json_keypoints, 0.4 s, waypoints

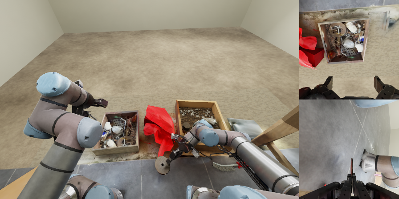R 204 -29 129, -47 67 -57, -33 47 82, 4. L 375 370 423, 48 1 -88, -3 100 0, 87. Camera -47 60 922, 69 4 -72, 4 -100 -2
{"right": {"points": [260.6, -109.0, 197.6, 208.0, -34.3, 119.0, 200.1, -23.2, 138.3]}, "left": {"points": [317.7, 368.7, 527.8, 373.7, 423.8, 422.4, 376.9, 316.6, 422.7]}}

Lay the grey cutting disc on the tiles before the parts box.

{"right": {"points": [240.1, -102.0, 189.5, 188.1, -25.3, 112.6, 181.5, -15.8, 129.1]}}
